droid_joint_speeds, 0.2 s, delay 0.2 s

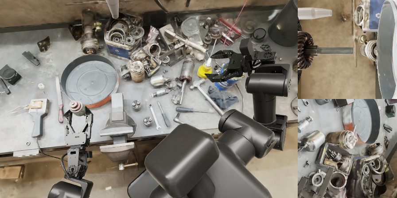R joints 20 -25 -66 -151 1 73 93, 291 -418 266, 74 38 -56, 45 -89 -1, 95. L joints -56 75 -90 -124 -121 24 -22, 502 124 245, 83 -56 -1, 56 83 0, 54. Camera 109 74 1001, 28 -25 -93, -65 -76 1

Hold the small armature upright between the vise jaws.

[-0.32, -0.10, 0.68, 0.10, -0.40, -0.28, -0.69, 0.00, 0.00, 0.00, 0.00, 0.00, 0.00, 0.00, 0.00, 0.86]
